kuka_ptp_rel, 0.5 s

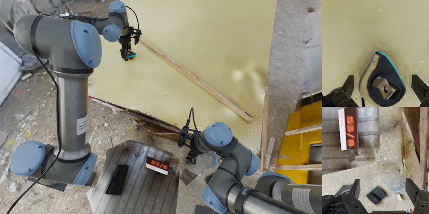R joints -22 -82 -148 -35 92 -18, 234 -150 170, 1 10 -99, 100 -7 1, 73. L joints -83 -133 -83 -57 84 87, 708 329 111, -4 -11 -99, -98 -16 6, 88. Camera -4 -11 1025, 43 5 -90, 28 -96 8

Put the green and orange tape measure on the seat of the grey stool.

R: PTP_REL {A1 -21.57, A2 4.70, A3 4.07, A4 -10.02, A5 1.97, A6 -21.53}
R: GRIP(72.3)
L: PTP_REL {A1 -0.01, A2 0.08, A3 0.11, A4 0.04, A5 0.02, A6 0.02}
L: GRIP(27.9)
